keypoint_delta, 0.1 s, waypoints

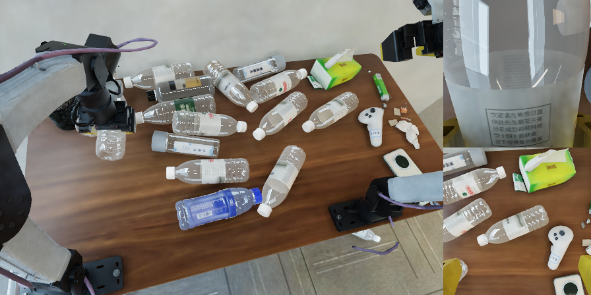R 446 368 453, -13 88 46, 97 1 24, 94. L -198 580 336, -1 100 8, 100 0 9, 61. Camera 671, 10 88 46, 99 -12 0

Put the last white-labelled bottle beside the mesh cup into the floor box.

R500500500 L500490497461499500540500508
